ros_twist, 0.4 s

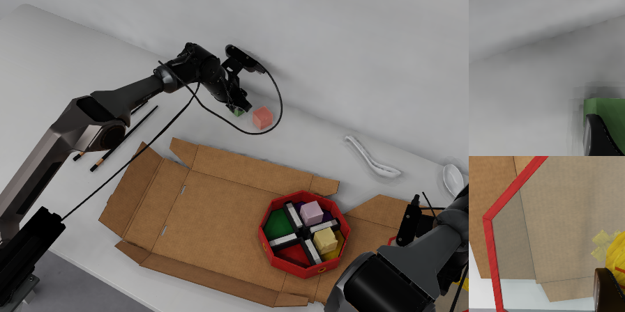R 326 -417 118, 4 -1 -100, 100 5 4, 24. L 590 106 33, 45 -16 -88, -35 -94 0, 26. Camera -201 -297 984, 54 28 -79, 46 -89 0

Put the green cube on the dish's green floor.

right_twist: {linear: {x: 0.000, y: 0.000, z: 0.000}, angular: {x: 0.00, y: 0.00, z: 0.00}}
right_gripper: {position: 0.010}
left_twist: {linear: {x: 0.001, y: 0.001, z: 0.092}, angular: {x: 0.00, y: 0.00, z: 0.00}}
left_gripper: {position: 0.025}
